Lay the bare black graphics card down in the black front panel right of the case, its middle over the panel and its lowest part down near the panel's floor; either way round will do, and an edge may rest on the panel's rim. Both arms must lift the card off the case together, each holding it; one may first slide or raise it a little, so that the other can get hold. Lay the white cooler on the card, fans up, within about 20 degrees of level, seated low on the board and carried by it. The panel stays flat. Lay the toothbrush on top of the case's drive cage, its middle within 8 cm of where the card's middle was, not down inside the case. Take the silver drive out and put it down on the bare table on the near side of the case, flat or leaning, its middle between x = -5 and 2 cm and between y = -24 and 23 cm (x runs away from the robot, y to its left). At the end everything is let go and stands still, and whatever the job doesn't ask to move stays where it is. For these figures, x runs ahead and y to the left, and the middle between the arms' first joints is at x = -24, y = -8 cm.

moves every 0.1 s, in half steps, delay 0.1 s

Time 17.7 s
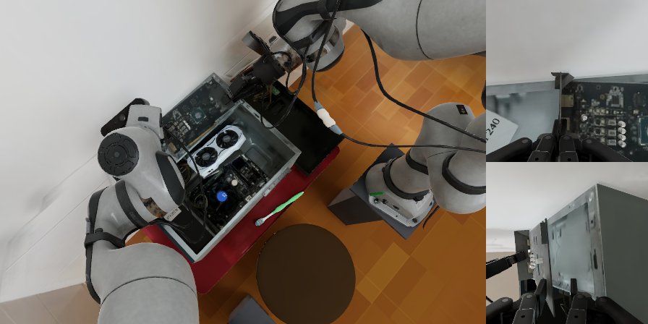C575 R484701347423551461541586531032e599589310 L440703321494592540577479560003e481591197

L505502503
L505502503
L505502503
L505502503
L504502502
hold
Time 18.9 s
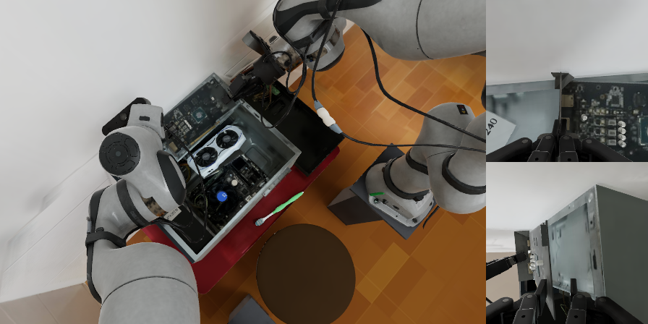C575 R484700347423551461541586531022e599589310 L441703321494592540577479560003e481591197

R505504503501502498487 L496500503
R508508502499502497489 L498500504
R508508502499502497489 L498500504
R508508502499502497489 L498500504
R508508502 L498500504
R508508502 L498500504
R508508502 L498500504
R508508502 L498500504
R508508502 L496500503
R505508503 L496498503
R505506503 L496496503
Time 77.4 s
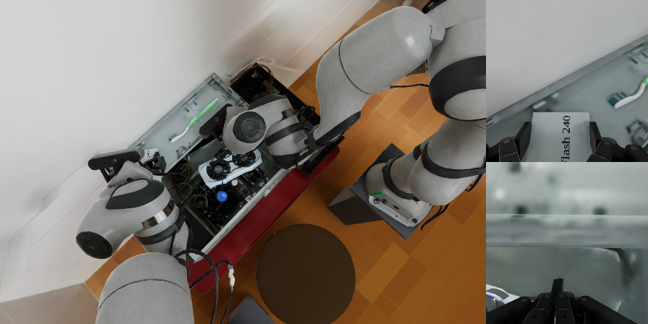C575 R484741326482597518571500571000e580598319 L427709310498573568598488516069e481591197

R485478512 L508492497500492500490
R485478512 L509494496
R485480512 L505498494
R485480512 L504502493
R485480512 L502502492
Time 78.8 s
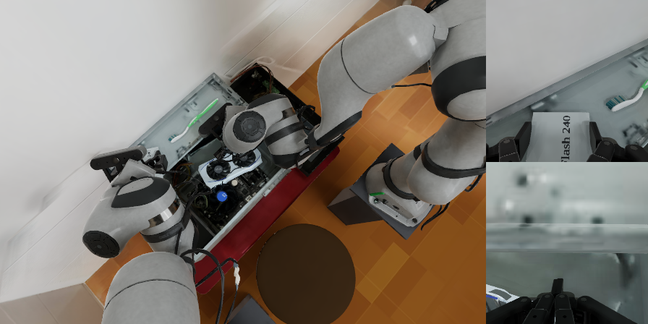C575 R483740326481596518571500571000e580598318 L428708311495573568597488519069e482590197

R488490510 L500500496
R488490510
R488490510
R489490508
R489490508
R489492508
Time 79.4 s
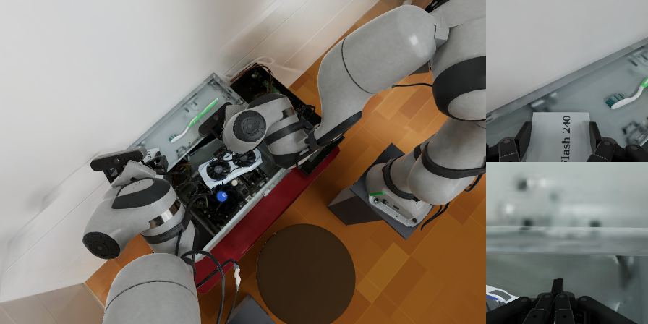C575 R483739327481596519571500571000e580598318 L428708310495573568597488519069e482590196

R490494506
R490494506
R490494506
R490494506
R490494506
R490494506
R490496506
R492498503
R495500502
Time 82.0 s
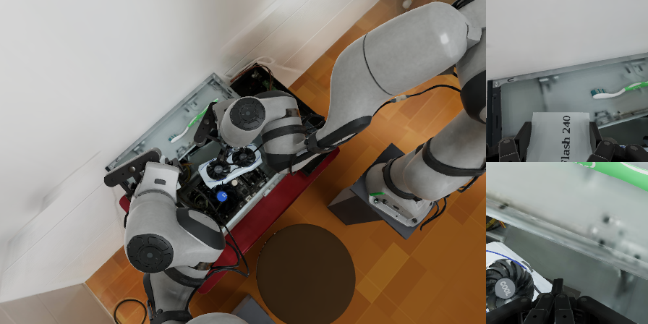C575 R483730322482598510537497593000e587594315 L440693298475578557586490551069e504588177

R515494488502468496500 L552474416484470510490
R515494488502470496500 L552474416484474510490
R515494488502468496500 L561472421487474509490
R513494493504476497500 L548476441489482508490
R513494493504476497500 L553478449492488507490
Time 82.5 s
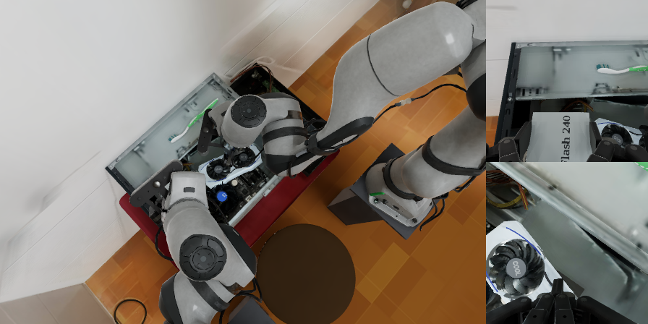C575 R485730319483598506515497599000e588594315 L451691285465582544574496567069e533598165

R513494493504474497500 L565482452491494504490
R513492488504470497500 L583488452491498500490
R512492495504478497500 L572488465495500502490
R512492495504476497500 L575486464495502502490
R512492495504474497500 L577488459495502502490
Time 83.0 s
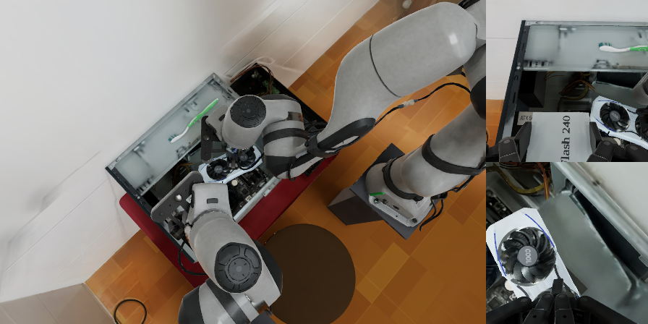C575 R486729316485599503498496600000e589593315 L462690276463585538570498571069e546610152

R511492492504470497500 L586490454493502501490e525580403
R510492494503478499500 L573488463495504502490e519570418
R510492494504478497500 L574486461496504503490
R510492494504474497500 L577488459496504503490
R511492492504470497500 L588490455496504500490
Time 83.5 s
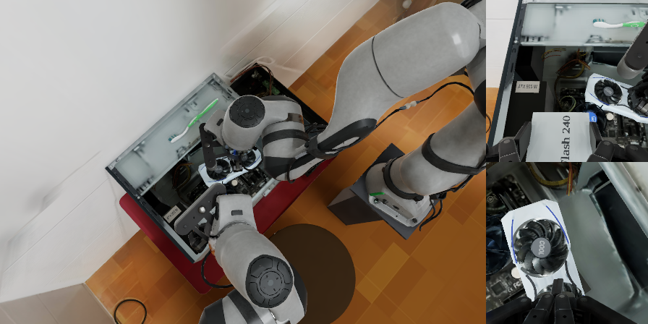C575 R488729314487599501480497598000e590593314 L475691268465587535570499572069e549620139

R506492496503478499500 L575490464
R506490496503478499500 L577496468
R507490495504474497500 L579504468499504502490
R508490493504470497500 L591512466
R505490496504478497500 L576510474e487558446
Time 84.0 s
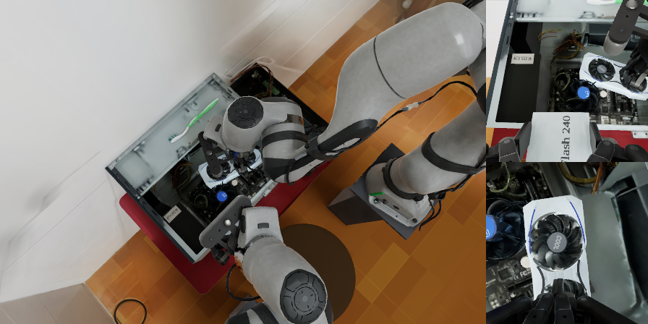C575 R490729311490600498462498593000e590593314 L488692261467588533570500572069e547630126

R499490502503488499500 L578520484e489556452
R496490507 L577530490503504504490
R494490508 L581542494504502506490
R491488509 L568534494504504506490
R492488507 L568540503504506506490
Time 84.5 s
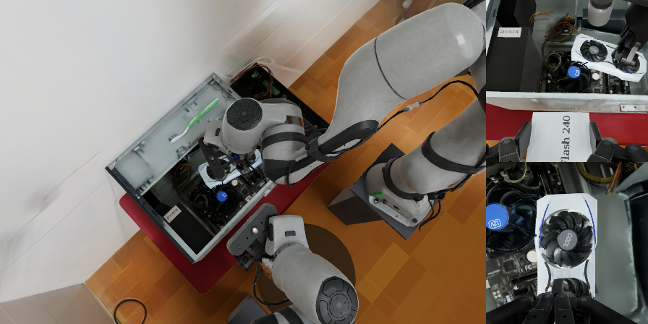C575 R491729310492600498455499589000e590593314 L500699258466588533569500572069e545638119

R492488507 L570546513508506506490
R491488509 L575558520510506507490e503516495
R491488509 L565548518505506507490e505512498
R491488509 L567552527505508507490
R491488509 L572554539506508505490
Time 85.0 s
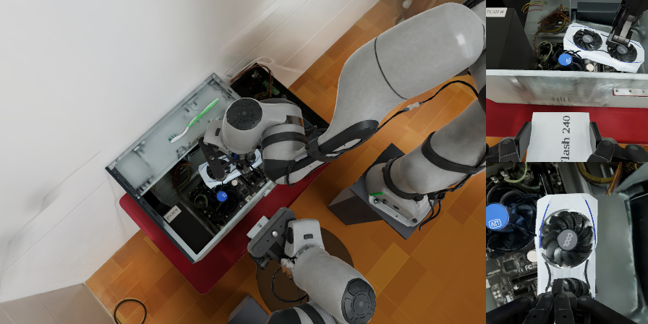C575 R491729310492600498455499589000e590593314 L507708259461585536568501573069e546642117

R491488509 L578564549506508505490
R492490507 L569556540503506504490
R495492504 L568558551499506502490
R499496502 L569560562500506500490
L571568572503506499490e564490586
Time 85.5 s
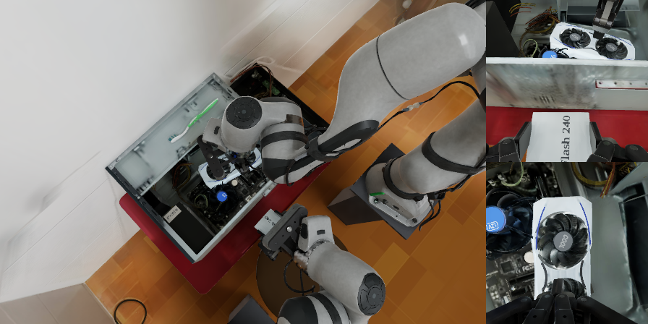C575 R490728311491600498455497589000e591592314 L513717266456580541569501572069e551646122

L566556556499506497490e548490569
L564558560499506497490
L566556565501508498490
L568560573503508499490
L565574571503508499490
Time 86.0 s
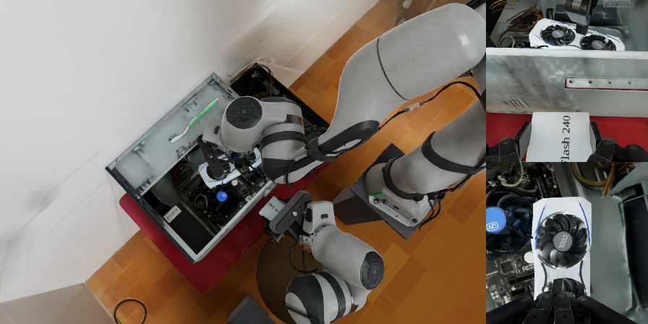C575 R490728311491600499455497589000e591592313 L516726276453577543568502573069e561649134

L562578568503508499490
L556568558503508499490
L550562543503508499490
L547554535504508497490
L545546527504508497490
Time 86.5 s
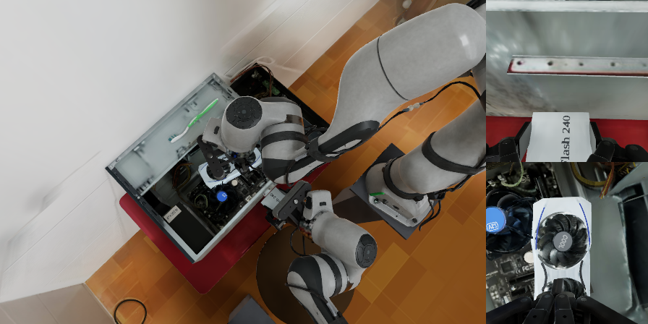C575 R490728311491600499455497589000e591592313 L518740284452576543568502573069e568652147

L545532523501508498490
L545526521501510498490
L548522520502510496490
L549524518502510496490
L547520517502510496490
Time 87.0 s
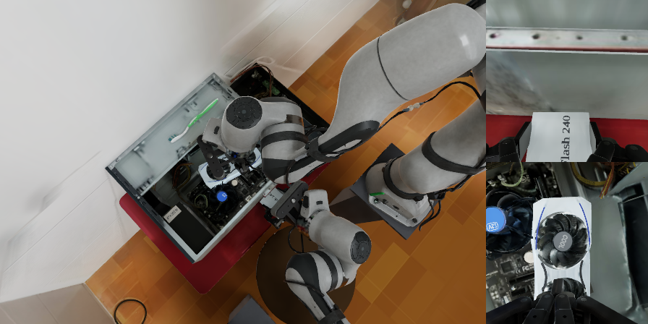C575 R490728311491600499455497589000e591592313 L518746286451576543568502574069e570655150

L547518517501510498490
L549518518501510498490
L549518518502510496490
L549518518502510496490
L547516517502510496490
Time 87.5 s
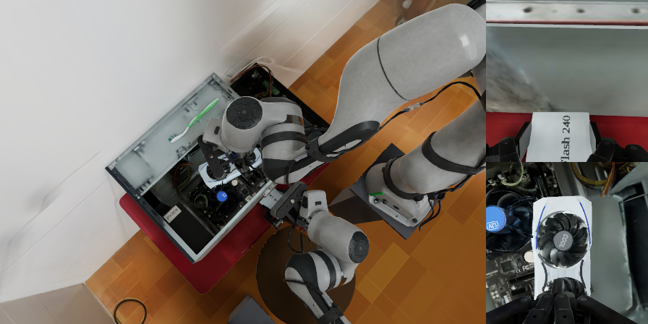C575 R490728311491600499455497589000e591592313 L518749286451576543568502574069e570657151

L547512517502510496490
L550508516502510496490
L550506516502510496490
L552504517502510496490
L550504516502510496490
L550504516502510496490
L550504516502510496490
L550504516502510496490
L551504515501510498490
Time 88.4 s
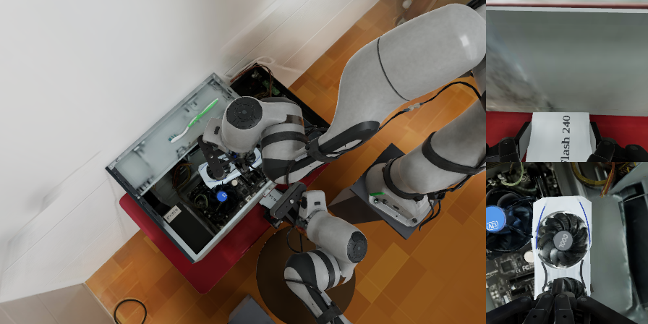C575 R490728311491600499455497589000e591592313 L518750286451576543568501574069e571658152

L543504513499510497490
L528502507500506500490
L516500504
L512498504
L513498502
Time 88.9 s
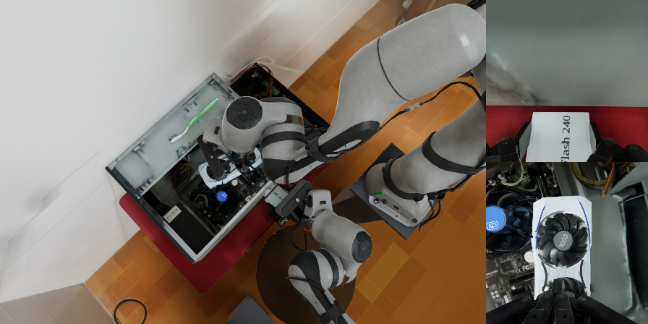C575 R490728311491600499455497589000e591592313 L522751288453576545570500572069e571658152

L513498502
L513500502
L513500502
L513500502
L513498502
L513498502
L511498501
L509498500
L509498500
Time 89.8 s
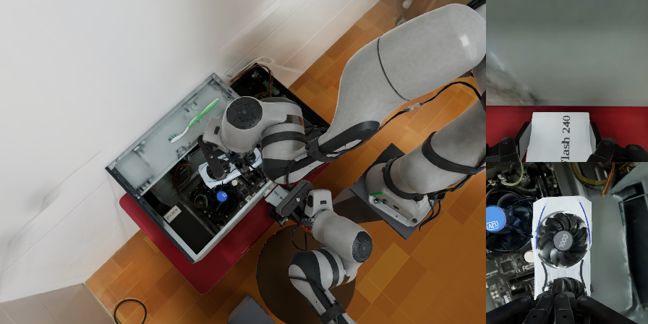C575 R490728311491600499455497589000e591592313 L523751288453576545570500572069e571658152

L509498500
L507498499
L505498498
L503498499
hold
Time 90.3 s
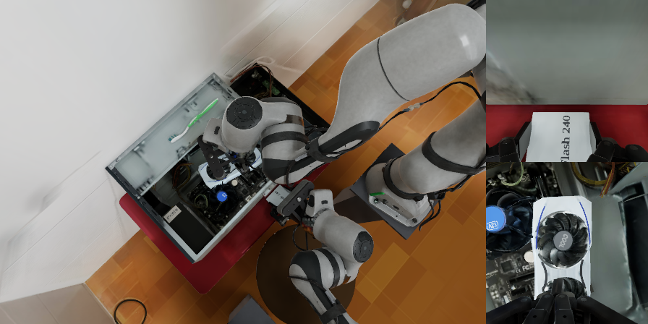C575 R490728311491600499455497589000e591592313 L524751288454576546570500571069e571658152

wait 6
L496498498
L496498498
R498502499502500501540 L496498498498500499518
R498504499504498502540 L496498498498500499518
R496506500505498503540 L496498498498500499518
R496508503507498504540 L496498498498500499515
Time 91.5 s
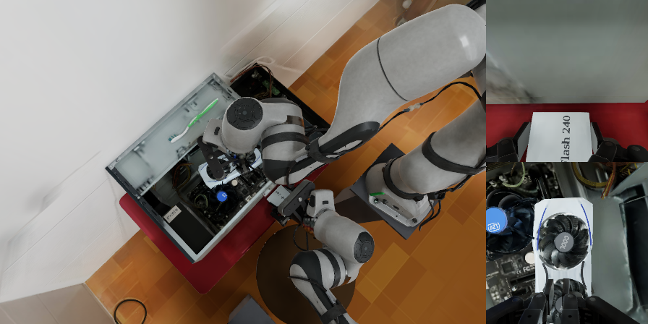C575 R490728310491600499455497589022e591592313 L524751288454576546571501570078e571658151

R495510506509498505540 L501490494
R495512509512500504540 L506484488
R495512509513500505535 L516468477
R494512508513500505522 L522456466
R494512508512500504509 L526438453
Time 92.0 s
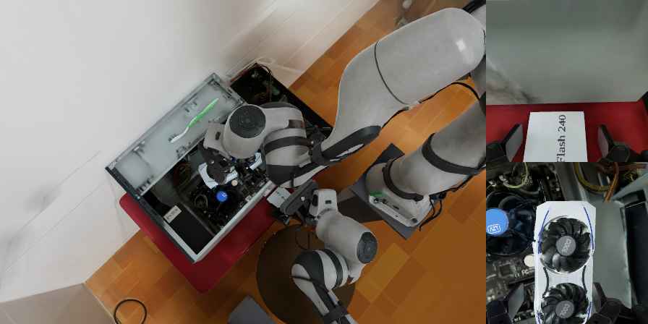C575 R489729310488599502453492588085e590592312 L526748288454576547572501569086e570658149

R494514508512502504500 L529428443501494498500
R495512509509502505500 L520442447499494497500
R496510507505502503500 L518444446499494497500
R499510506 L516442447499492497500
R500508509 L509452455497492496500
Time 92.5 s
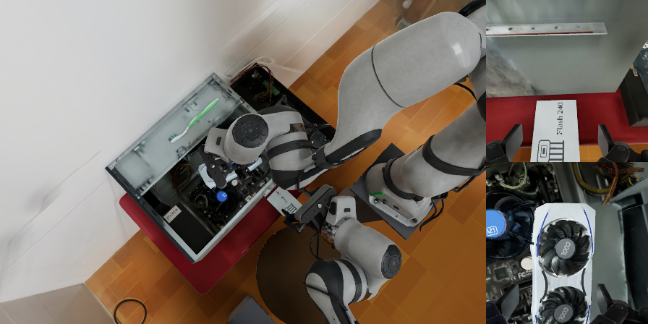C575 R488730309486599506453488587090e589593312 L534736282455575548573501568086e564655137

R498508508 L512446454497492496500
R498508508 L513444453497494496500
R498508508 L508452457499492497500
R498508508 L501472467499494497500
R498508508 L491492478498494499500
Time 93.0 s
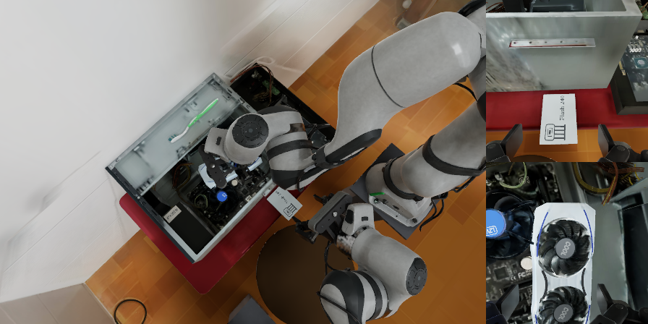C575 R488730310486599506453488587090e589593312 L540724276455576548573500568086e559652128

R497512505 L482504486498492499500
R497516501 L478506491498492499500
R497524496 L479506494498492499500
R496532494 L479506494498492499500
R495538493 L480506494498492499500
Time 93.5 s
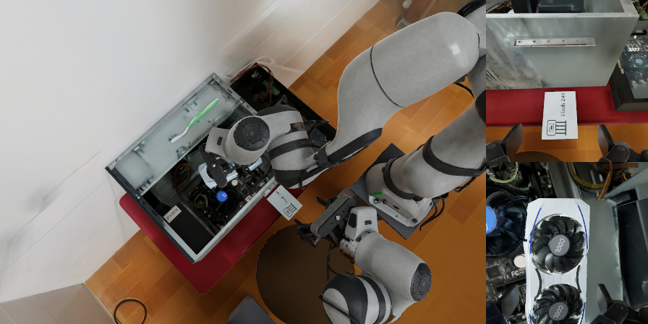C575 R488731311485598510454484587090e589593312 L540723274456576548573500568086e557652126

R493542492 L480506494498492499500
R489538495494500499500 L482506495498494499500
R485534499494500499500 L482506495498494499500
R483532498493500496500 L482506495498494499500
R484530496493500496500 L482506495498494499500
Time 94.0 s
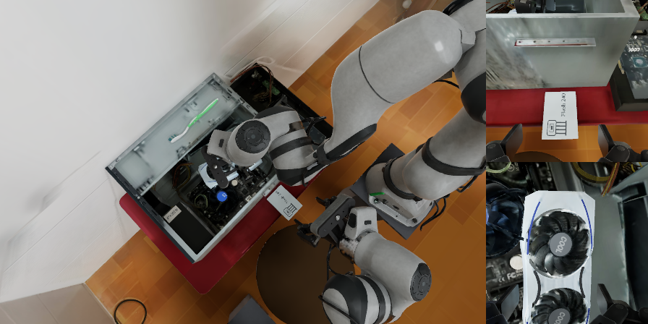C575 R489736312485598510454484587090e586595315 L540723274456576548573500568086e557652126

R483532494488500494500 L482506495498494499500
R485532490484500492500 L485506495498494499500
R487532491482500491500 L489506495
R488532492480498490500 L496506495
R492532494480498487500 L499506497
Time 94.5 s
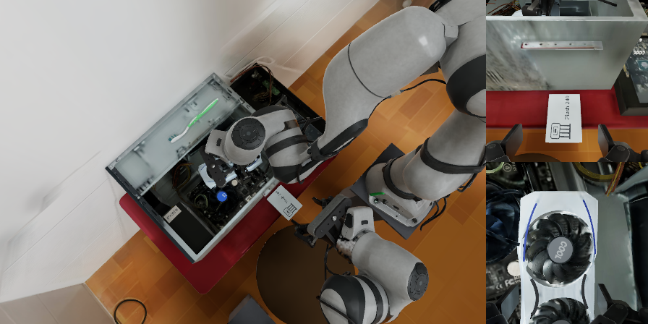C575 R488739311487599506454489588090e583597319 L538723274454576547572500570086e557652126

R494528495480498487500 L502506496
R493522492480498490500 L502506496
R494514490484498492500 L502506496
R495508488488496494500 L502506496
R495504488490496493500 L502506496
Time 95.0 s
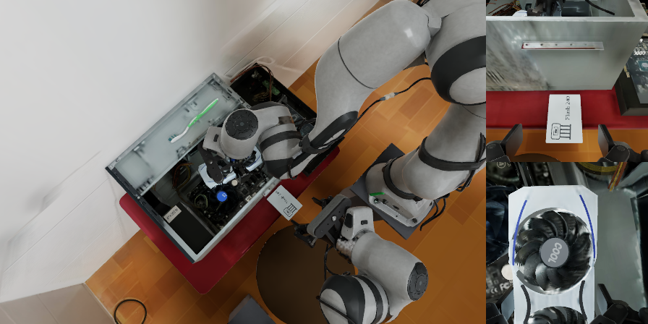C575 R487743312490599500455496589090e580600324 L538723274454576547571500570086e557652126

R497502487492496494500 L502506496
R497502489492496494500 L504506497
R498504490491498495500 L503506499
R498504490492498494500 L503504499
R498504490492498494500 L503504499
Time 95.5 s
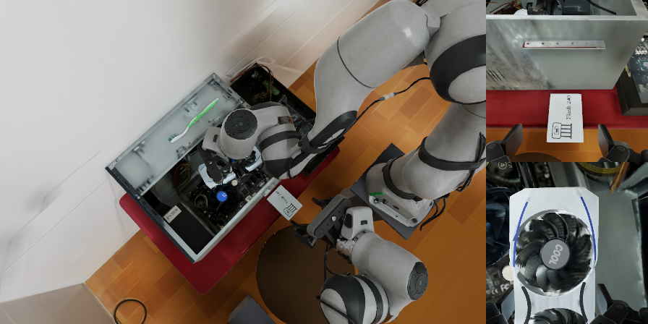C575 R487743312490600499454496589090e580600325 L538724274454576546571500570086e557652126

R498504490492498494500
R498504490491498495500
R498504490491498495500
R497504492491498495500
R496504494493498496500
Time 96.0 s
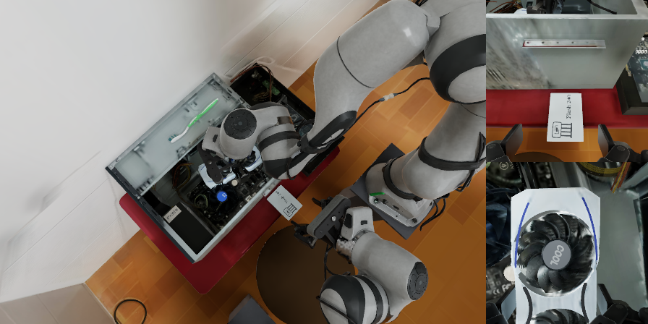C575 R487743311491600499454497589090e580600325 L538724273454576546571500570086e557651126

R496504494493498496500
R496504494493498496500
R498504495493496496500
R498504495493496496500 L503498504
R498504495493498496500 L503498504
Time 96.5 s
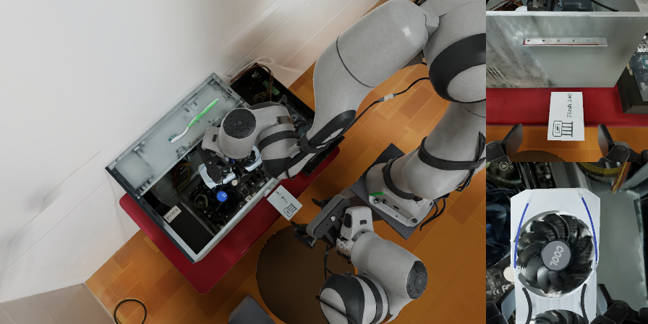C575 R487743311491600498454497589090e580601325 L538724273454577545571500571086e557650127

R498502495495498497500 L503498504
R499502493495498497500 L503498504
R499502493495498497500 L503498504
R499502493495498497460 L503498504
R498502495495498497460 L503498504
R498502495495498497460 L503498504
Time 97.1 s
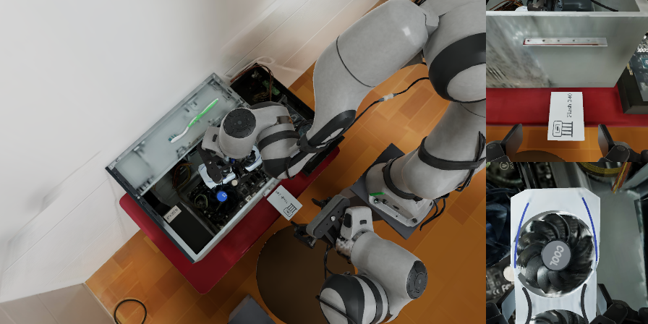C575 R487743311491600498454498589085e580601326 L538724273454577545571500571086e557650127

R498504495495498497460
R498504495495498497460
R498504495495498497460
R498504495495498497490
R498504495495498497490
R498504495495498497490
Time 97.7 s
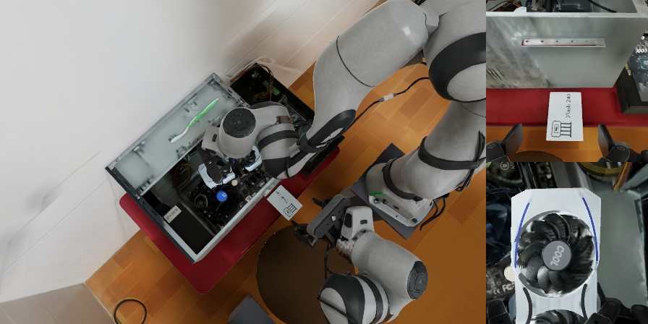C575 R487743311491600498454498589081e580601326 L538724273455576546571500570086e557650127

R498504495
R498504495
R498504495
R498504495
R498504495
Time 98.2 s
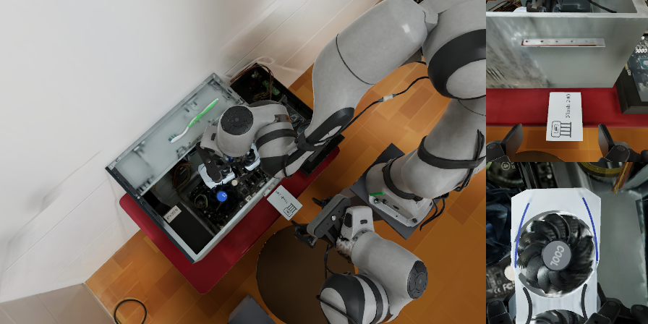C575 R487743311492600496453500588081e580601327 L538724274455576546571500570086e557650127

R498498495
R498492495
R504474497
R509458500
R516434504
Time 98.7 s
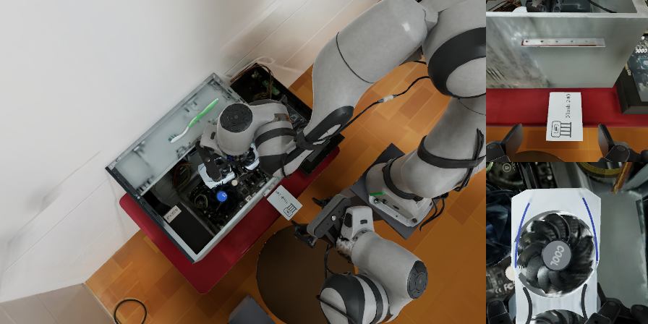C575 R487742311493600494453502588081e581601327 L538724274455576546571500570086e557650127

R524418510
R529396510511498501490
R531384509516498499490
R536372514521500499490
R536364525524502497490
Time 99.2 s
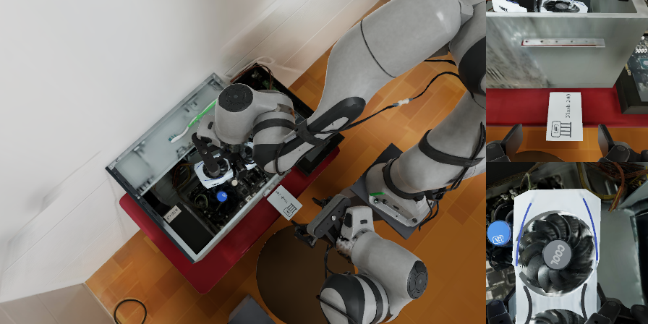C575 R486728307492598484452510587081e589596322 L538724274455576546571500570086e557650127

R538362540529502497490
R535360549533504497490
R535354554535510498490
R534344553531516500490
R549370559526530502490
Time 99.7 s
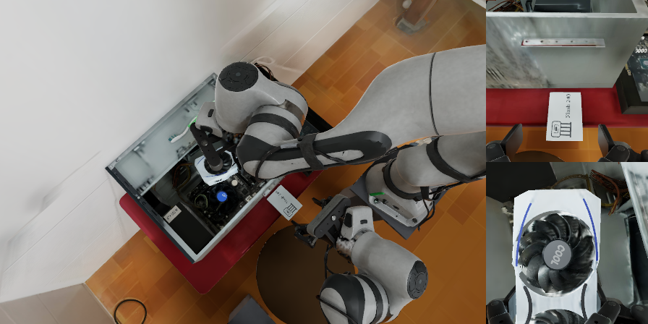C575 R490705307494599485452510587081e599589291 L538724274455576546571500570086e557650127

R564400564521542504490
R581438570519552503490
R592464574517558502490
R598476572517562502490
R600478569517564502490
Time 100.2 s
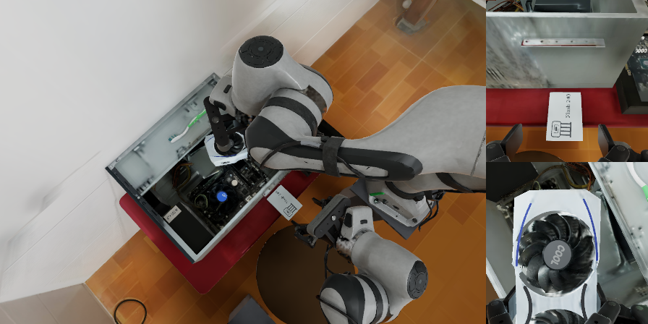C575 R500694315494599490472508596081e607591272 L538724274455576546571500570086e557650127

R599474566517566502490
R600472564519566503490
R595468560518564505490
R589468554518558505490
R576466545516550504490
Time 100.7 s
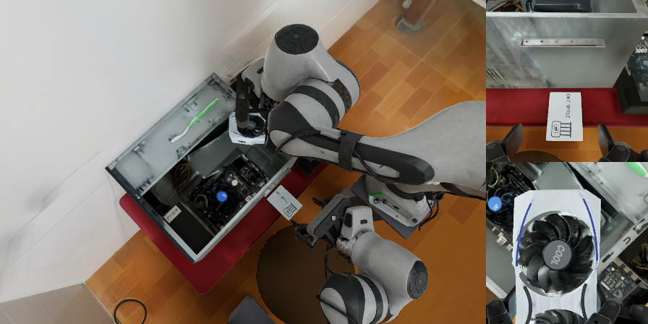C575 R515696324494600494506507600081e612594262 L538724274455576546571500570086e557650127

R565466540515542505490
R556466535515538505490
R549466532513534505490
R544468529513530505490
R538466526512528506490
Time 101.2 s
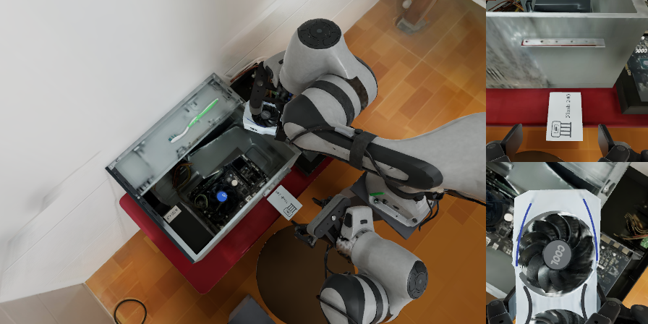C575 R523696329494600496524505597081e615597256 L538724274455576546571500570086e557650127

R536466525512526506490
R536466525512526506490
R531466523513522505490
R529466522513520505490
R528466523513520505490
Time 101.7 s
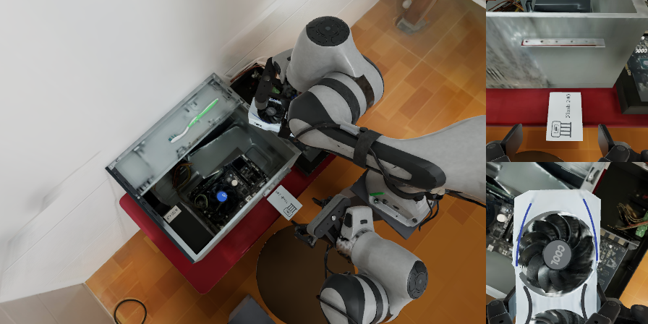C575 R526697330494600497531505595081e616598254 L538724274455576546571500570086e557650127

R527466523512518506490
R525464522512516506490
R523464521512516506490
R520464519513514505490
R518466518513514505490
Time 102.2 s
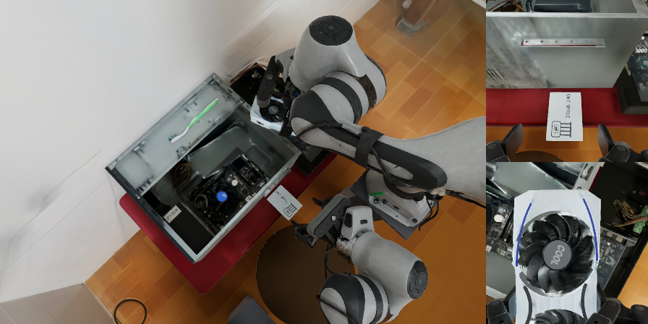C575 R527697331494600497534505594081e616599254 L538724274455576546571500570086e557650127

R518466518513514505490
R518466518513514505490
R518466518513512505490
R518466518513512505490
R517466515513510505490
R515468514513510505490
R513470514511508505490
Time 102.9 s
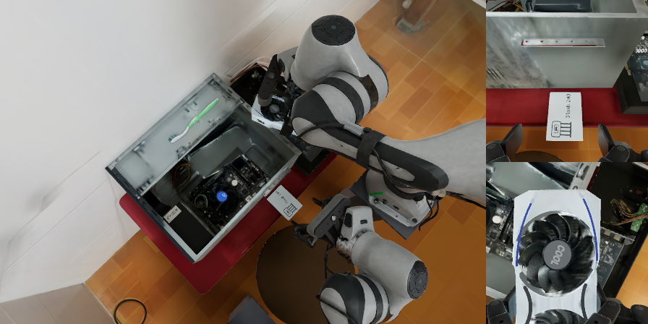C575 R528696331494600498536504593081e617599253 L538724274455576546571500570086e557650127

R513470514511508505490
R512472513511508505490
R512472513511508505490
R510470512511508505490
R510470512511508505490
R510470512511508505490
R510470512511508505490
R510470512511508505490
R509472509511506505490
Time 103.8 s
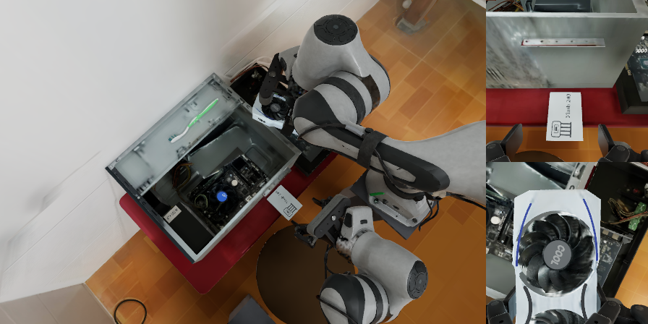C575 R529695332494600499537503593081e617600252 L538724274455576546571500570086e557650127

R506478505510504503490
R504486502508502502490
R500492500
R500494500
R498496499
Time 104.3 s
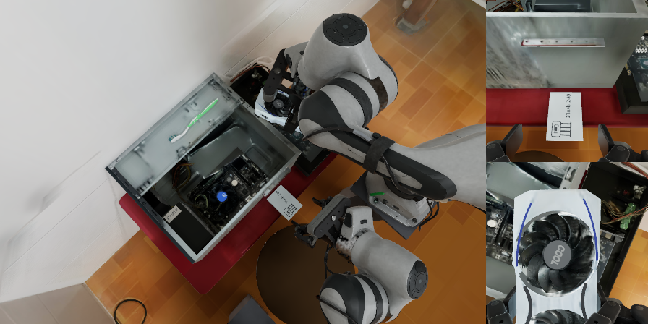C575 R530693333492600502540501592081e619602249 L538724274455576546571500570086e557650127

R497496501
R497496501
R496494500
R496494500
R496494500
R496494500
R496494500
R512502508502506501490
R525508517502514501490
R550520530504526500490
R569530542504536500490
R566530543507532499490
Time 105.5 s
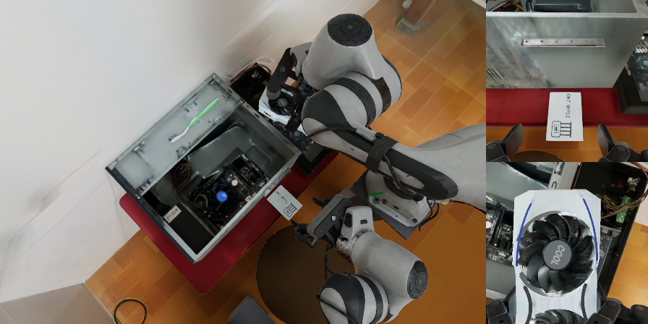C575 R534694334493600503547501588081e620603247 L538724274455576546571500570086e557650127

R565542544507532499490
R560552544507532499490
R553556541507530499490
R537572532507522499490
R522586523505514498490
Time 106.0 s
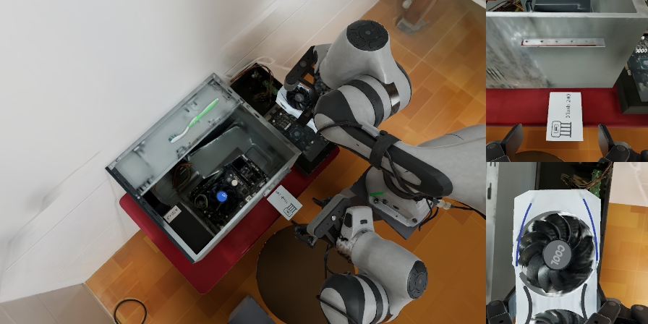C575 R545703340494600505564499577081e620606244 L538724274455576546571500570086e557650127

R512590515505508498490
R503600508e454466542
R495606504e445452564
R491606500
R489608499495496497490
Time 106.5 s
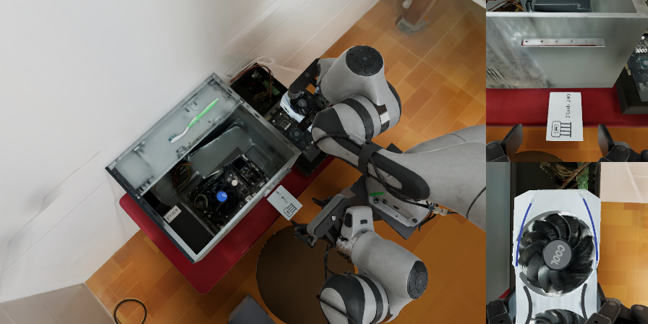C575 R548717342495599511568496573081e616605246 L538724274455576546571500570086e557650127

R485612495492496498490
R484594492491494500490
R481588488490494502490
R480580487490494502490
R480572487492494503490
